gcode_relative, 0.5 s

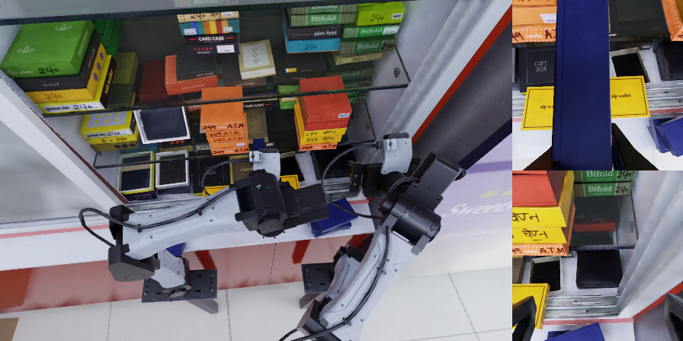R 193 -271 314, 85 2 -53, 3 -100 2, 98. L 160 -13 294, 72 2 -69, 1 -100 -1, 26. Camera -147 15 896, 50 -2 -87, -5 -100 -1

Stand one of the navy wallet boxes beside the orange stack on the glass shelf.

T1 G91 G1 X0.0 Y0.0 Z0.0 A0.0 B0.0 C0.0 S98.2
T2 G91 G1 X53.0 Y-2.7 Z6.5 A-0.7 B4.1 C-1.8 S16.0
